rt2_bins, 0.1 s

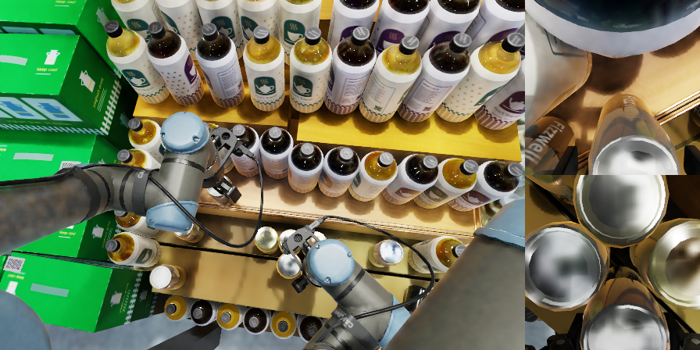R 322 -98 108, 0 0 -100, 71 -71 0, 65. L 491 171 199, -1 0 -100, -50 -87 0, 87. Camera 288 -30 950, 31 12 -94, 14 -99 -8

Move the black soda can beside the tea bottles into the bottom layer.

0 128 128 127 128 128 128 185 128 128 129 128 128 128 116
